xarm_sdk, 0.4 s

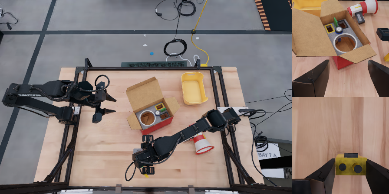R -207 28 84, 0 37 -93, 100 2 0, 36. L -6 161 279, 2 -77 -64, -100 -2 0, 48. Camera -299 -2 1032, 41 2 -91, 0 -100 -2
right.set_servo_cartesian([-206.9, 28.0, 83.5, 179.9, -21.5, 91.0])
right.set_gripper_position(382)
left.set_servo_cartesian([-6.2, 160.6, 278.8, 180.0, -49.9, -88.7])
left.set_gripper_position(506)

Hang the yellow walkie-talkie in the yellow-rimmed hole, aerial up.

right.set_servo_cartesian([-168.1, -5.8, 157.1, 180.2, -21.6, 82.0])
right.set_gripper_position(0)
left.set_servo_cartesian([-6.2, 160.5, 278.6, 180.0, -49.9, -88.7])
left.set_gripper_position(514)
